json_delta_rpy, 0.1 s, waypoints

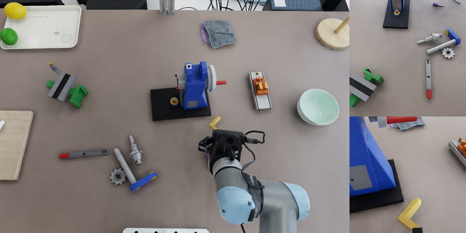R 407 -169 47, 70 -8 -71, -12 -99 0, 15. L 400 455 291, 6 -49 -87, -99 -14 1, 87. Camera 211 -16 774, 34 -2 -94, 0 -100 1

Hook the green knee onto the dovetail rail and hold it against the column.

{"right": {"position": {"x": 1.6, "y": -0.8, "z": 7.6}, "rotation": {"roll": 0.0, "pitch": 0.1, "yaw": -0.3}, "grip": 0.00}, "left": {"position": {"x": 0.2, "y": -0.2, "z": -0.2}, "rotation": {"roll": 0.4, "pitch": 0.1, "yaw": 0.2}}}
